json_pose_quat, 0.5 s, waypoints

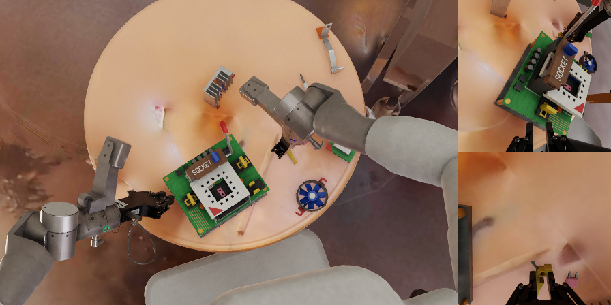R 374 -187 13, -1 1 -100, 42 -91 -2, 14. L 328 99 119, 11 -70 -71, -62 -61 50, 17. Camera 113 32 1304, 22 -7 -97, -30 -95 0
{"right": {"position": [0.374, -0.187, 0.013], "rotation": [0.008, -0.977, -0.213, 0.002], "gripper": 0.014}, "left": {"position": [0.328, 0.099, 0.119], "rotation": [0.339, 0.879, -0.287, 0.173], "gripper": 0.017}}

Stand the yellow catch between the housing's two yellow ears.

{"right": {"position": [0.374, -0.187, 0.027], "rotation": [0.006, -0.977, -0.214, 0.003], "gripper": 0.001}, "left": {"position": [0.333, 0.097, 0.163], "rotation": [0.339, 0.848, -0.221, 0.342], "gripper": 0.024}}
